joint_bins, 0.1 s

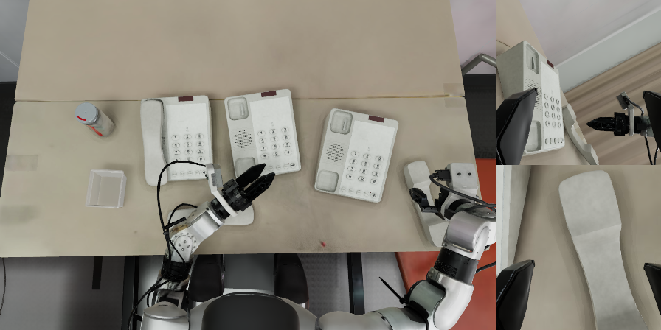R joints -28 -69 -7 24 16 67 56, 284 -393 85, 48 4 -88, 2 -100 -3, 75. L joints -11 11 -6 -21 -79 38 -4, 298 -16 150, 65 -74 14, -44 -23 87, 70. Camera 147 14 863, 22 1 -97, 5 -100 0

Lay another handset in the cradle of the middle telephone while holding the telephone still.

128 128 127 128 128 128 128 227 128 127 128 128 127 128 129 210
